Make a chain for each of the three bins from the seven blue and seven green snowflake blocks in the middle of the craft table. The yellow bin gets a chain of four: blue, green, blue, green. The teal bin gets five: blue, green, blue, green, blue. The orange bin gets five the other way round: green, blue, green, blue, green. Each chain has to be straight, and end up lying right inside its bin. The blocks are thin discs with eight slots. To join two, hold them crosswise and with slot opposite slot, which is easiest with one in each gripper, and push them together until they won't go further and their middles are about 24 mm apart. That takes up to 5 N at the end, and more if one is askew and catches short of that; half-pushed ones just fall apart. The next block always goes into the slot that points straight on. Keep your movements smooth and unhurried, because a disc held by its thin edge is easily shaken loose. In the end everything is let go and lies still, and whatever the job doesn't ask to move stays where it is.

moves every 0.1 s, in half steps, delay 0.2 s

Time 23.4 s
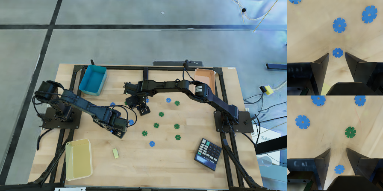C565 R487755354472596506470485594041 L456755315498600501586502449043

R453494509486546524500
R459494507486540521500
R465492507487536518500
R472494507488528514500
R478496505490520510500
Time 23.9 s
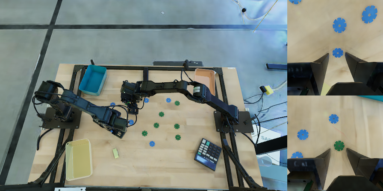C565 R476753357457590510510494599041 L456755315498600501586502449043

R487496503495512507500
R496498501498506504500
hold
hold
hold
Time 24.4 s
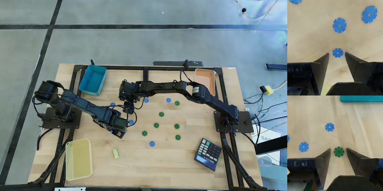C565 R473753358453588511521499598041 L456755315498600501586502449043

hold
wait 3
R494502505500500500466
R487502506500500500466
R491506505500500500478
R497512500
